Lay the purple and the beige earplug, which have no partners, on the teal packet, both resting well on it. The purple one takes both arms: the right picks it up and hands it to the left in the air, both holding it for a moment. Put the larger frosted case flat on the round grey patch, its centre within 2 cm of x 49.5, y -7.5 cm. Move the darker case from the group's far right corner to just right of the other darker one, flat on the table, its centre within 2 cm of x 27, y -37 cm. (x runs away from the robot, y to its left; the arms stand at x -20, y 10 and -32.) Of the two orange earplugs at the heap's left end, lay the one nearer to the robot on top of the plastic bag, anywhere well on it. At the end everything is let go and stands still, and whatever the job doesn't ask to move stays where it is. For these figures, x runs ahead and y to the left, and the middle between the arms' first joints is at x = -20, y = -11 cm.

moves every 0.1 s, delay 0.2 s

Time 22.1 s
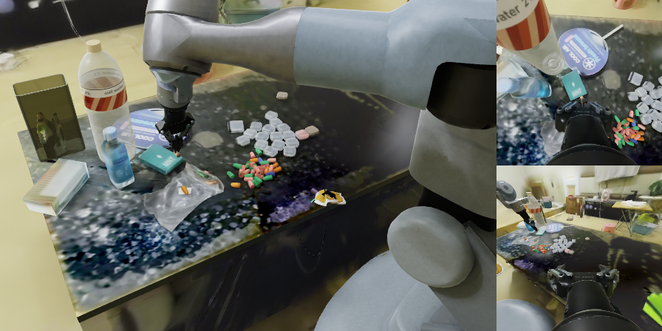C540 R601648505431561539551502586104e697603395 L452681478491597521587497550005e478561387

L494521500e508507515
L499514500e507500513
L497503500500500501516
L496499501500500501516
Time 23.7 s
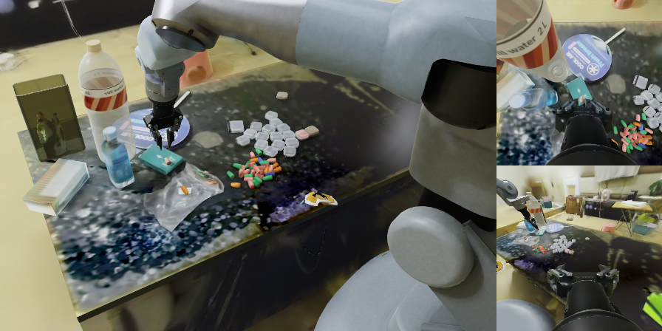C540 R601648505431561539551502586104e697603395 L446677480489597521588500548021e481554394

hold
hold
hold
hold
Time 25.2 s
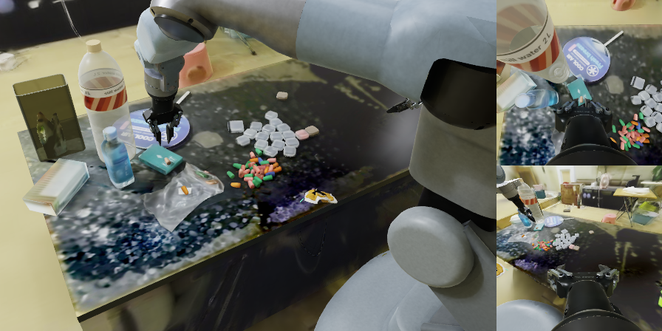C540 R590655495439569538556503583104e705598409 L446675480489597521588500548021e481551394

R473515473495500494500
R478509480497500497500
R478508481497500497460e488513550
R476512479496501495460e479519559
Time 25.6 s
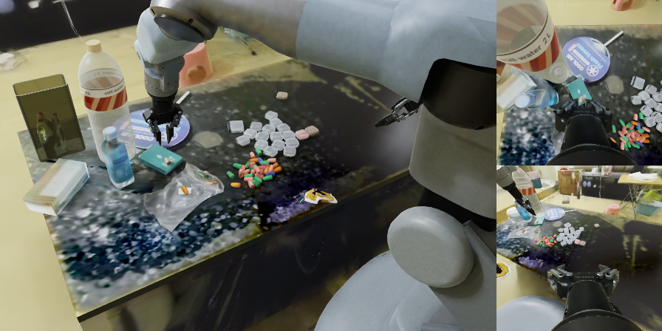C540 R582660487445576536558504581104e709596434 L446675480489597521588500548021e481551394

R472513477496500495460
R479509483497500497460
R479509483497501497460e471524529
R477512480496502495472e460531531
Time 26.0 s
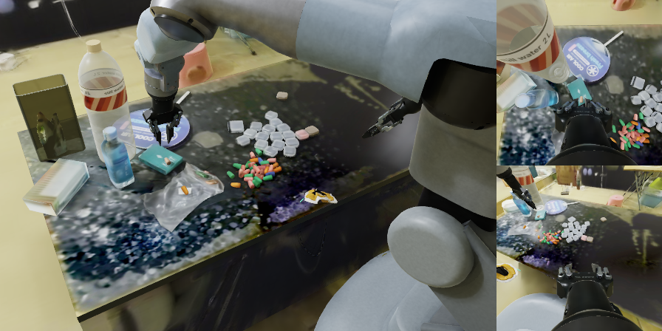C540 R573665479451581533560504580057e700605451 L446675480489597521588500548021e481551394

R474512480496501495487
R472513480495501494500
R473514478494502493500e445534513
R479509486497502495500
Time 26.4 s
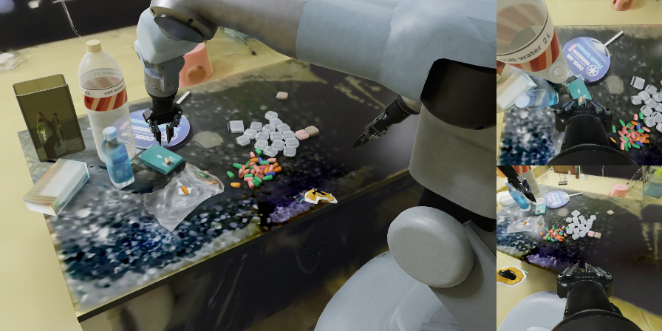C540 R565670471458586529563504578023e686617459 L446675480489597521588500548021e481551394

R480510486496502495500
R479514482494503492500e419447627
R478514483493504491500e398418653
R489517499497505486500e400418625
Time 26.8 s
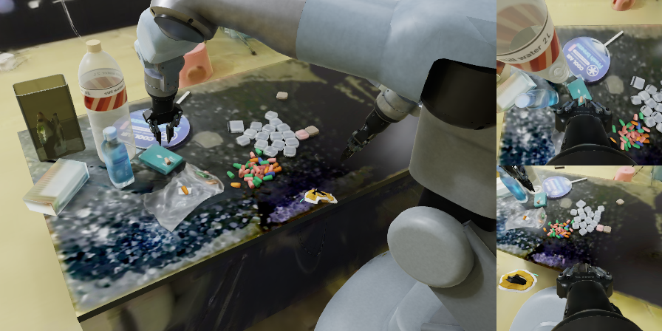C540 R556674462465591522565507576023e666625466 L446675480489597521588500548021e481551394

R496521508497507483500e413434579
R491517511498506486500e434459539
R489507508500503494500
R493507499497502495500
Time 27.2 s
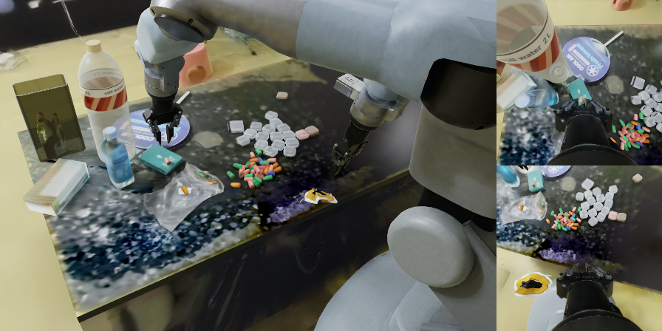C540 R550679455480597513570505571023e637606500 L446675480489597521588500548021e481551394

R494509494495503493500e474490505
R491505498497503495500e474484508
R493505502499502497500
R496506499499501497500
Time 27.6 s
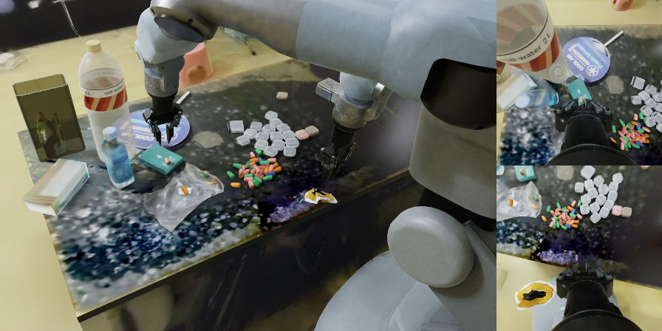C540 R547682454489599508573502568023e625602503 L446675480489597521588500548021e481551394

R496506497498501497500e483487505
R497504498e482481508
R496503503
R498504499
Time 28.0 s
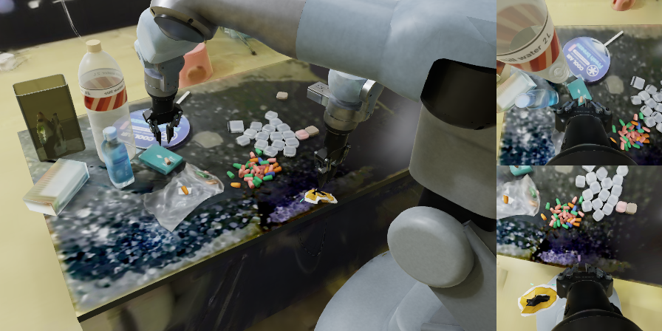C540 R545684452493600506574501567023e619598504 L446675480489597521588500548021e481551394

R497505497e485486504
R497505497e483481506
R498502502
R500501502
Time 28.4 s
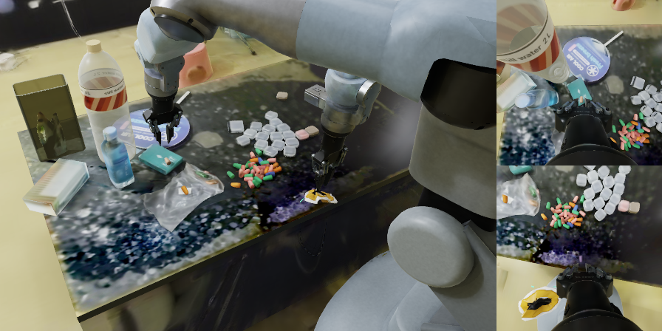C540 R544686451494600506574501567023e615594506 L446675480489597521588500548021e481551394

hold
hold
R500503500500499500500
R499505500500498500500
R499506501500497499500e489488503
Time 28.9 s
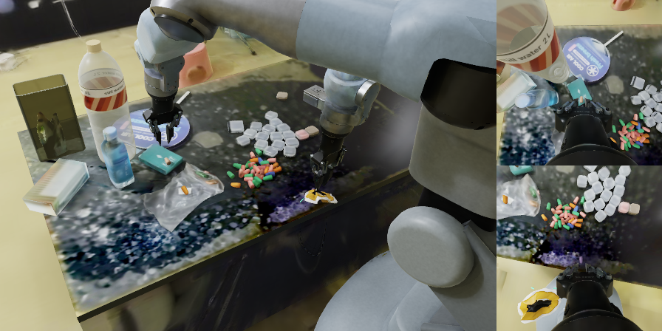C540 R543686452493600506574501567023e612591507 L446675480489597521588500548021e481551394

R499505500e487484504
R498504504
R499505502501499500500
R499506500500498500500
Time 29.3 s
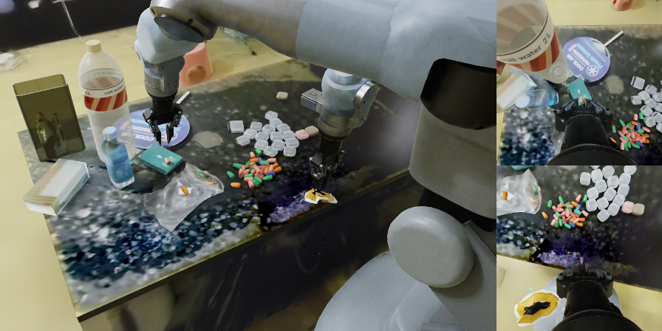C540 R543688452494600506572500569023e609587507 L446675480489597521588500548021e481551394

R500504499e493490502
R500505501e492489502
R499505503
R500506502
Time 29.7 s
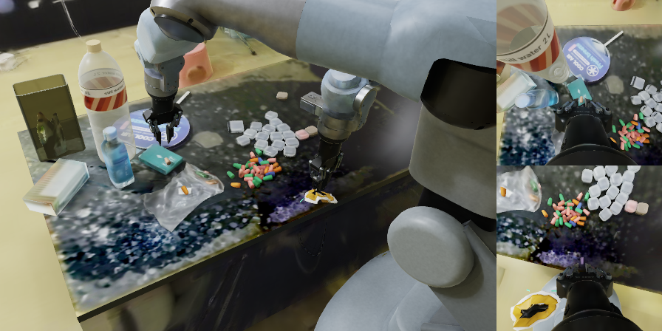C540 R542690451494600505571501571023e608586507 L446675480489597521588500548021e481551394

R500506500
R500506500
R501505500e495497500
R501505500e495496500
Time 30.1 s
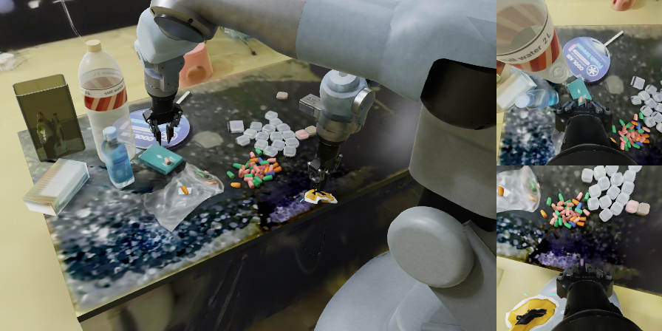C540 R542692452494600506571501570023e606585507 L446675480489597521588500548021e481551394

R500500500
hold
hold
hold
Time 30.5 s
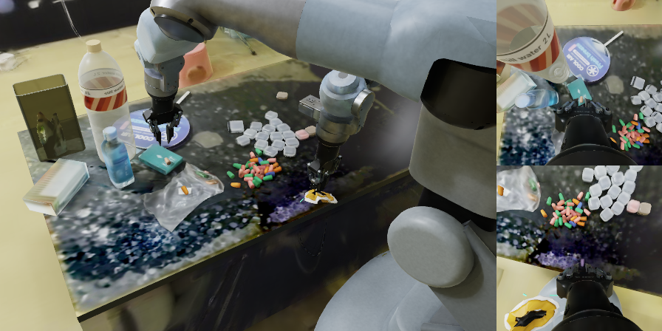C540 R542692452494600506571501571022e606584507 L446675480489597521588500548021e481551394

R500500500500500500484
R500499500500500500484
R500499500500500500490
hold
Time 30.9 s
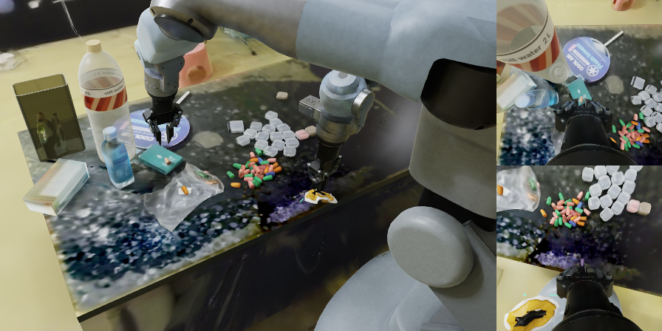C540 R542692452494600506571500571012e605584507 L446675480489597521588500548021e481551394

R500493500
R500487500
R490473503
R482463506
